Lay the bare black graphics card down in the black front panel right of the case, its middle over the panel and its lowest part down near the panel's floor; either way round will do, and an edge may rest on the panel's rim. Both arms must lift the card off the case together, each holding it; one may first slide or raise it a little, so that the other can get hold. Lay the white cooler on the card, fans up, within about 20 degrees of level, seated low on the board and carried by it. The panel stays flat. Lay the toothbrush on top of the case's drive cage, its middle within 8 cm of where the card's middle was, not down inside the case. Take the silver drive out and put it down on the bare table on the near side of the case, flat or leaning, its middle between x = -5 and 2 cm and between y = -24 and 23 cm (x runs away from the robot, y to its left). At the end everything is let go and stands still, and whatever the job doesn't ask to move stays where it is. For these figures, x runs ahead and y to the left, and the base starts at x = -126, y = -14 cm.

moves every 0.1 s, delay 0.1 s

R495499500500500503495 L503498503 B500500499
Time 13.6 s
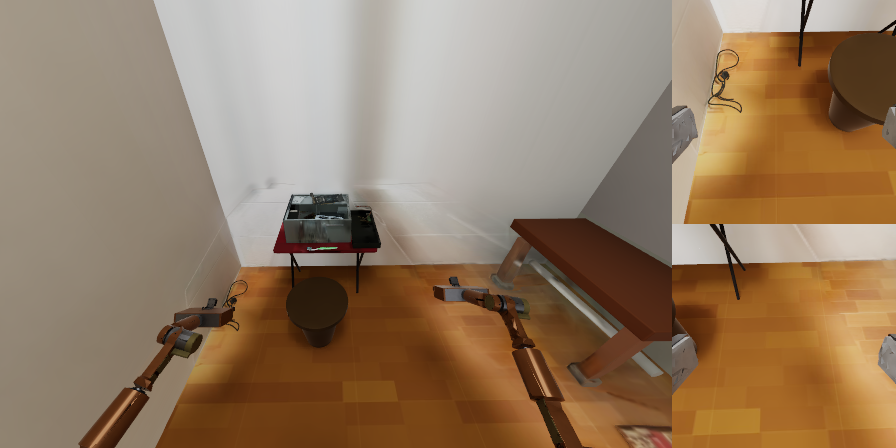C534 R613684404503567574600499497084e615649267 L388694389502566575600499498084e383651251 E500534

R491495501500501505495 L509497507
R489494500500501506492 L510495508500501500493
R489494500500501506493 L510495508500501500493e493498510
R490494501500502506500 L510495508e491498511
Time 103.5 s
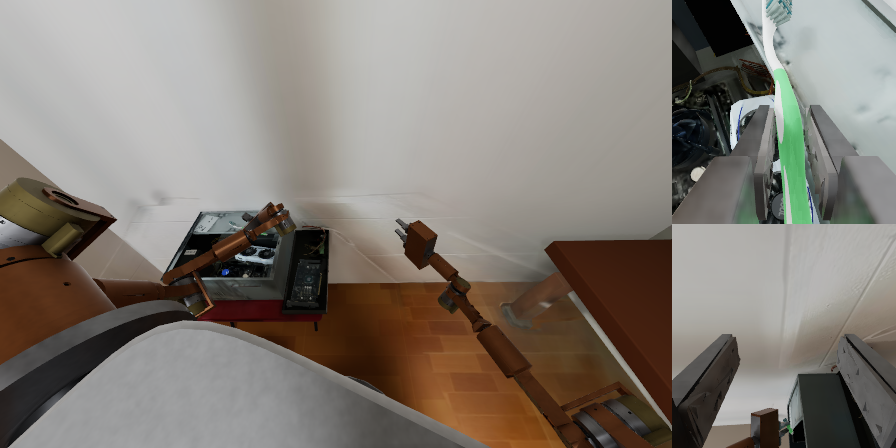C548 R551661391454510588508599493044e605642247 L400677407436569533546500589012e387639326 E523549

L501502514
L501502514
L501501512
L501502511
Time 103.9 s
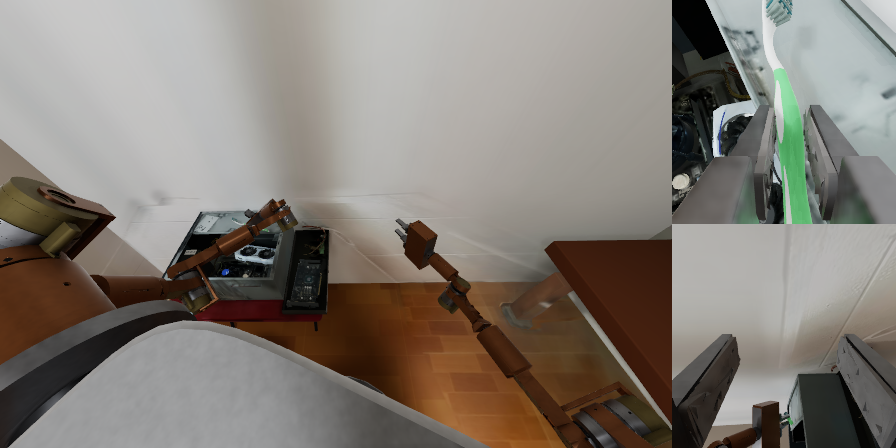C548 R551661391454510588508599493044e605642247 L400678413436569533546500589012e389638329 E523549

L501504512
L500505512
L500504511
L501504510
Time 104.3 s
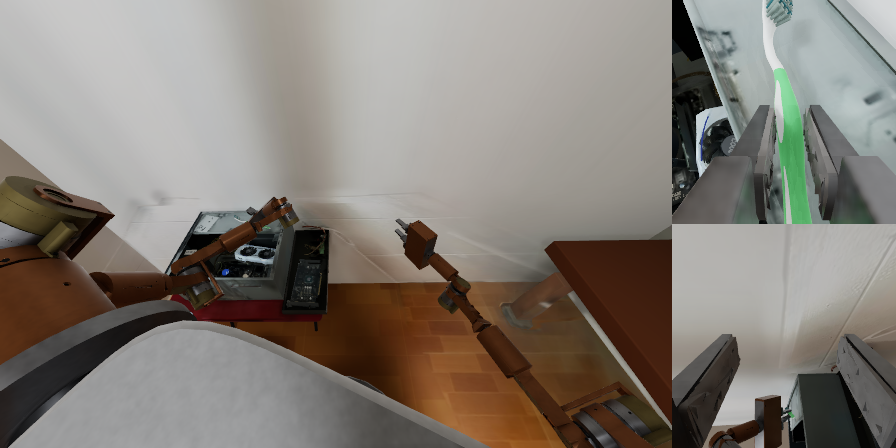C548 R551661391454510588508599493044e605642247 L400680418436569533546501589012e390636332 E523549

L501503509
L500502506
L500503505
L500504506
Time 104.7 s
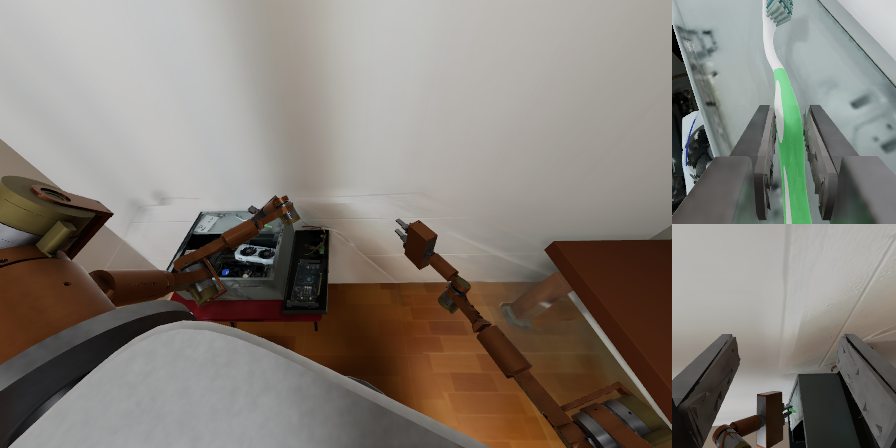C548 R551661391454510588508599493044e605642247 L401682421436569533546501589012e392636334 E523549

L500504505
L500503504
L500503504
L500503504
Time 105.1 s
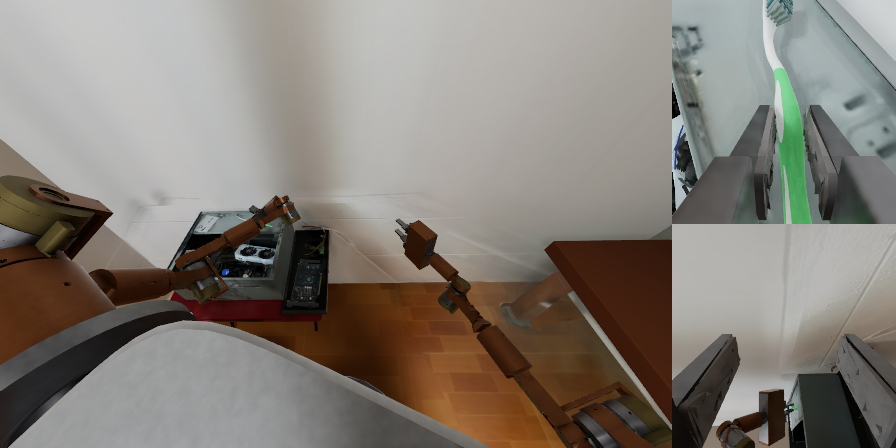C548 R551661391454510588508599493044e605642247 L401683423436569533546501589012e393635335 E523549

L500502504
L500502503
L500502503
L500503502
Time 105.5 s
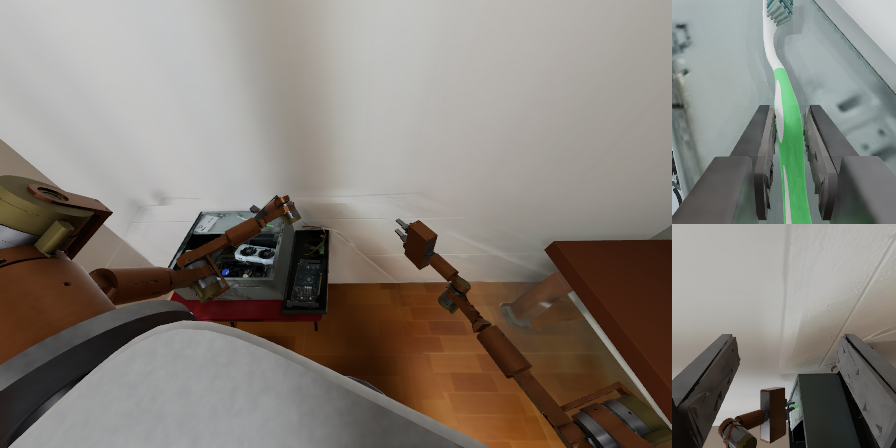C548 R551661391454510588508599493044e605642247 L401684424436569533546501589012e393635336 E523549

L500504501
L500504501
L500504500
L500503501
